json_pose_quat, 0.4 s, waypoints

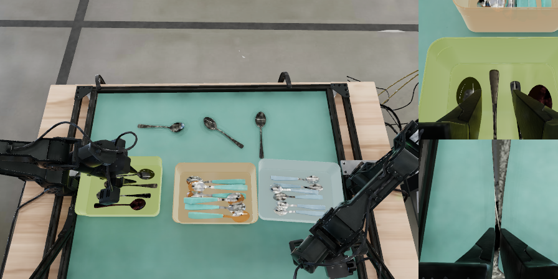R -217 -317 70, -27 -20 -94, -15 98 -17, 4. L 7 234 98, 1 -59 -80, -100 -1 0, 26. Camera -290 -16 1016, 42 2 -91, 0 -100 -2
{"right": {"position": [-0.217, -0.317, 0.070], "rotation": [0.141, 0.060, -0.984, 0.093], "gripper": 0.004}, "left": {"position": [0.007, 0.234, 0.098], "rotation": [0.219, 0.674, -0.669, 0.223], "gripper": 0.026}}

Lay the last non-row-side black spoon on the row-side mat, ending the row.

{"right": {"position": [-0.217, -0.318, 0.089], "rotation": [0.142, 0.036, -0.985, 0.096], "gripper": 0.000}, "left": {"rotation": [0.220, 0.673, -0.670, 0.223], "gripper": 0.027}}
